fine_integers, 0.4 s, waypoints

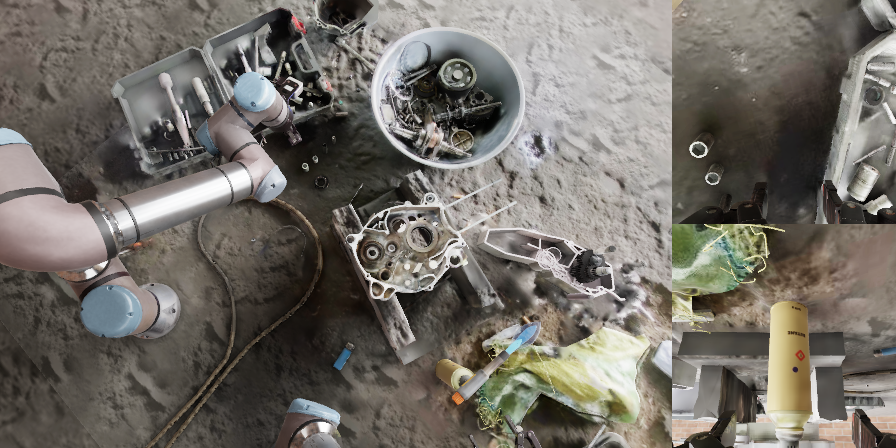R 427 -495 163, 31 85 -42, -94 34 0, 87. L 626 362 100, 25 4 -97, 24 97 10, 45. Camera 374 -68 1097, 14 15 -98, 71 -71 0
42726,-49547,16340,-12008,17136,7647,8688,62560,36186,10009,3660,28749,1054,4489

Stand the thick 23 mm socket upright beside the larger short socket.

42729,-49549,16339,-12002,17140,7650,8727,69914,41795,10170,7504,34305,1980,4514
